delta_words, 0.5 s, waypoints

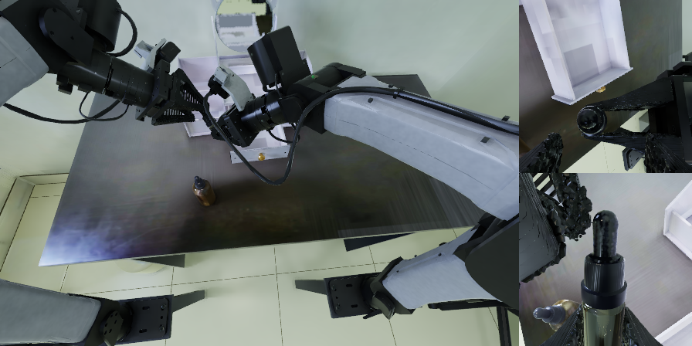R -71 371 280, -76 64 12, 40 30 87, 23. L -110 321 291, 71 68 18, 70 -71 -12, 54. Camera 568, 4 90 44, 100 -4 0

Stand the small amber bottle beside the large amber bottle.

R left 2 up 5 away 2 tipaway 1 tipleft 1 close 7 L right 9 down 19 away 12 ccw 2 tipleft 1 close 1
